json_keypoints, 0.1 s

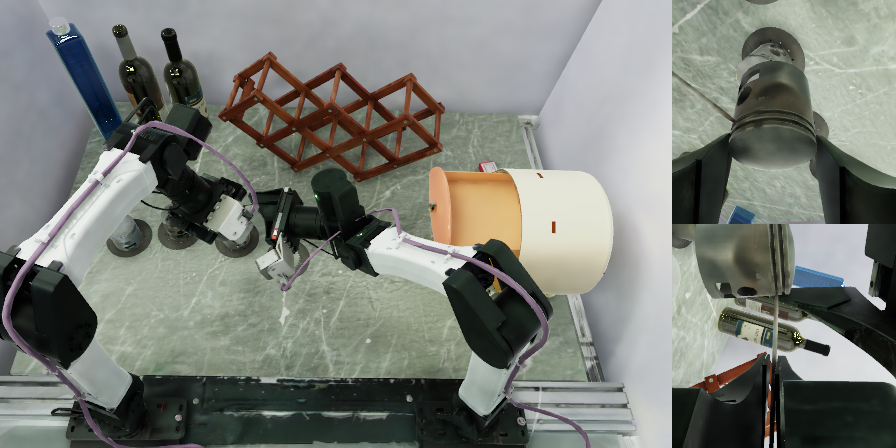R 343 95 205, 21 94 -28, -6 30 95, 2. L 324 175 186, 8 -35 -93, -84 47 -25, 57. Camera -150 -23 944, 52 -3 -85, 0 -100 4
{"right": {"points": [317.6, -17.3, 238.1, 344.1, 91.8, 194.3, 342.8, 98.4, 215.5]}, "left": {"points": [314.5, 216.9, 297.8, 291.2, 192.9, 176.2, 356.6, 156.2, 195.6]}}

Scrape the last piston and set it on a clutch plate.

{"right": {"points": [317.6, -17.3, 238.1, 344.0, 92.2, 195.3, 342.9, 98.1, 214.4]}, "left": {"points": [317.1, 213.6, 298.0, 312.7, 181.4, 181.1, 341.5, 161.8, 191.0]}}
